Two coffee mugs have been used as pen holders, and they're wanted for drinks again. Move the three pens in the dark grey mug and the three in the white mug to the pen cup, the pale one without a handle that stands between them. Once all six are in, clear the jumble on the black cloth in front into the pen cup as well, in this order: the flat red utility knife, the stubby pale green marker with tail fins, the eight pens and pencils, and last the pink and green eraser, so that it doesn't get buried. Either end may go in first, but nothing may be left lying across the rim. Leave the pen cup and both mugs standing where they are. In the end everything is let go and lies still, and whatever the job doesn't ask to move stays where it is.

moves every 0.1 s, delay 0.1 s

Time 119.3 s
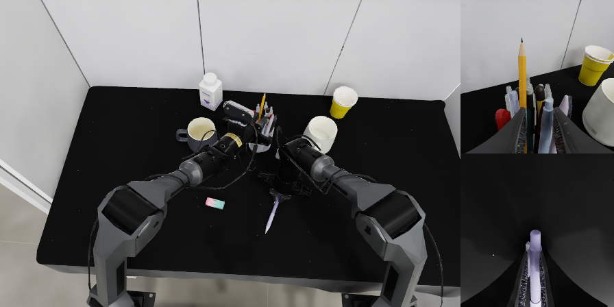C562 R539724336494599488593501462008 L526690383556531577582485445021

R500502499 L498498496
R500503499 L495495493
R503499499 L489490486500501501500
R506495499 L485482480500501502500
R513487498 L482485478499502508500
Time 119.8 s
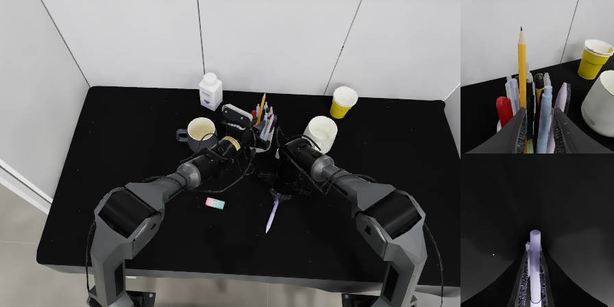C562 R539724336494599488593501463008 L524690380556533576582485445021

R520479498 L479493477497503514500
R520469503503499501492 L478505477496505520505
R517462506506498503492 L477511477494506523505
R508458513512495506492 L476514478494507524506
R503458518516492507492 L475514478493507524500
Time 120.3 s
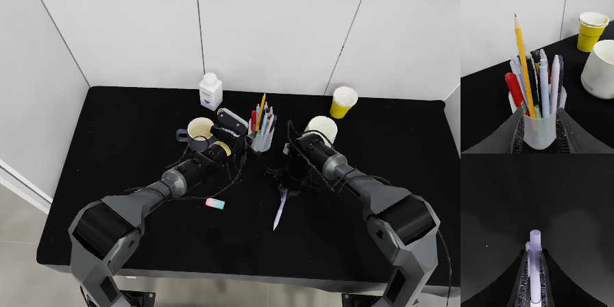C562 R544717337491599491593505465008 L517690371553547571580500440026

R498458523519491508492 L475514477493508524505
R495457527521490508492 L474514477493509524500
R494456530523490508492 L474514478493509525500
R493454531524490508492 L474513478493508525500
R493452532525491508492 L474513478493508524506
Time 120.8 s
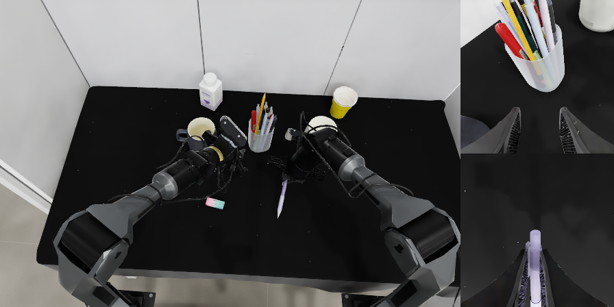C562 R542704344481598511596521481008 L508696362542569559568519429032

R493451532525491507492 L475510478493509524506
R493450532526491506492 L479508478493511523505
R493449531526492506492 L481507478492512522500
R493448531526492505492 L486507478492513521500
R494448531527492505492 L489507478492515520500
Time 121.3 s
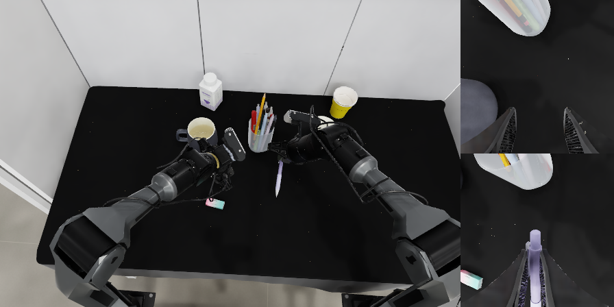C562 R538692355470589535595531501008 L500702353526585546549529418039

R494447531528493504492 L493508478491516518500
R494446531528493504492 L494510479490517518500
R494446530528494503492 L495512478489517518500
R494446530528494503492 L496512477489517517500
R495452529529495502492 L497512477488517516500
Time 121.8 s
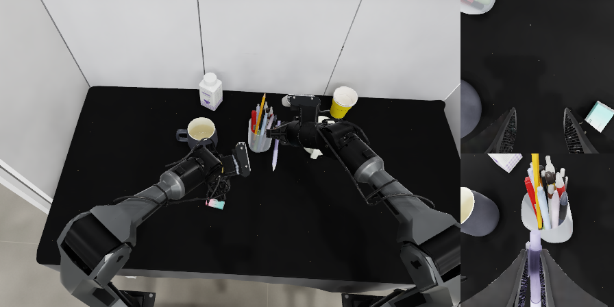C562 R534679367462573556592531522008 L498706344513594531520529406039

R495457529529496502492 L496511477488517516500
R495466527528497501492 L496511477488517515500
R496476524525498500492 L496509479489516513500
R497483519520499500492 L496507483491512511500
R496487515517499500492 L497505486492510509500
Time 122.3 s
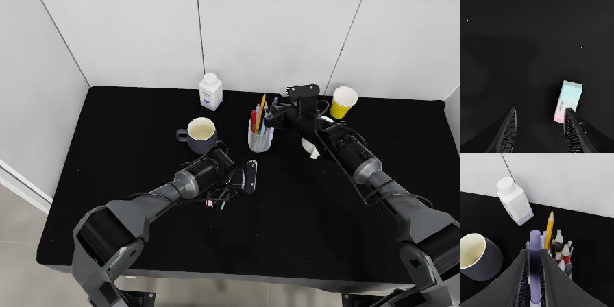C562 R532670377458551575591522536008 L498710337500598517492517402039

R496487513515499500492 L497504487492508508500
R497486511513499501492 L496503489493507507500
R497486510512499502492 L496503489493507506500
R497486508510499502492 L497502490494505505500
R497486508510499502492 L497502490494505505500
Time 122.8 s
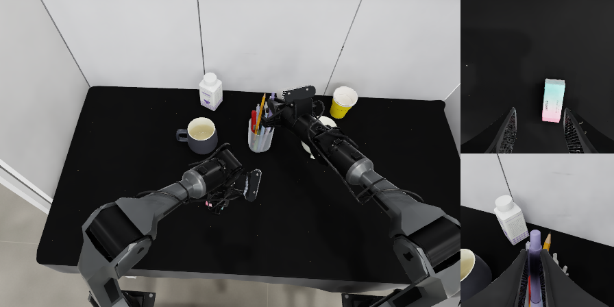C562 R531670382457539581590514541008 L497712333493599511480509402039

R497486508510499501492 L497502490494505506500
R499486506509500501492 L497502492495504505500
R501486504506500501492 L497500494496502503500
R502487502504501502492 L497499496497501502500
R502487502503501502492 L497499496
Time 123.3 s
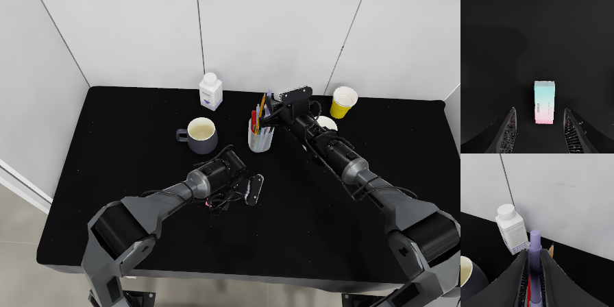C562 R529670384455534583589511544008 L497713332490599507474505404039

R502487502503501502492 L497499496
R502487501503501502492 L497499496
R502488501503501501492 L497499497
R501489501 L498499498
R501490501
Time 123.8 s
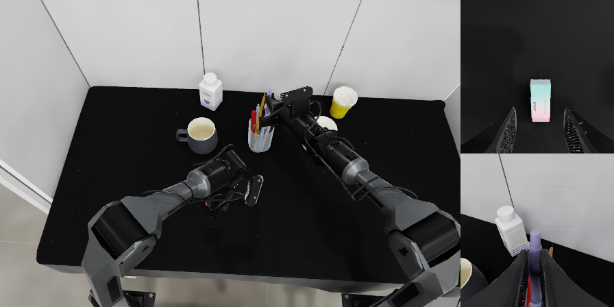C562 R529670385456533583590510543008 L497713331489599506474503404039

R501491500
R501493500
R500496500
hold
hold
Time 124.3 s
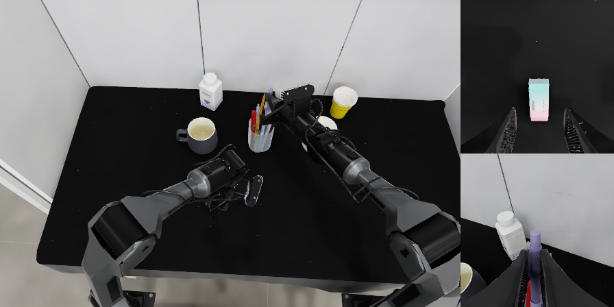C562 R529667385456531584590510543008 L497713331488599505474502404039

hold
hold
hold
hold
R499507499500500500506 L500506501
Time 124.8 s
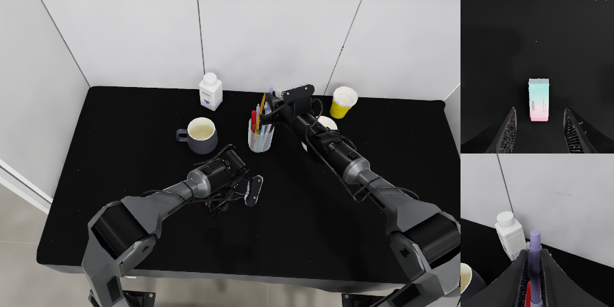C562 R529667385456531584590510543008 L497713331488599505474502404039

R499514498 L499513501
R499529497500500500508 L499522501
R499543495 L499529501
R499551494 L500527502
R500555494 L500523502
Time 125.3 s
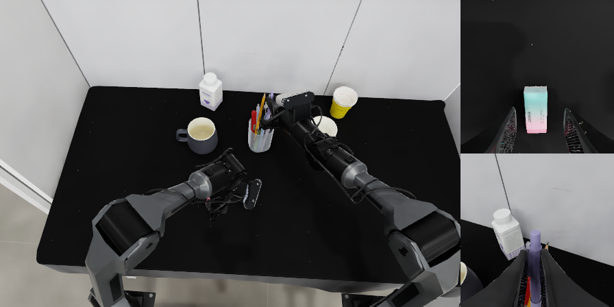C562 R530673384457528586590510542009 L496719330488599504473500404039

R499549495 L500516502
R499544497 L500511502
R498535498 L500507502
R498529498 L500504502
R498521497 L500503502501499500461
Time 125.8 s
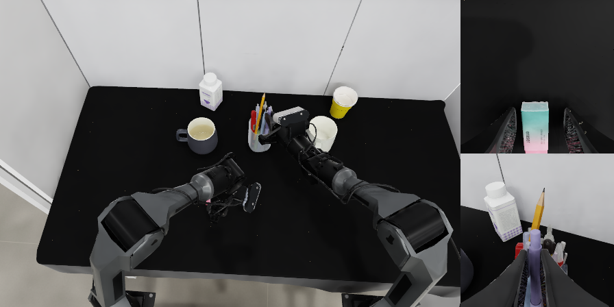C562 R530687383457528586590510542009 L496724330488599504473500404039

R498516497 L500503502501499500461
R499514497497499499500 L499503501501499501476
R499513497497499499500 L499503501501500501480
R499513497497499499500 L499503501501500500480
R499514497497499499500 L499503501501500500480
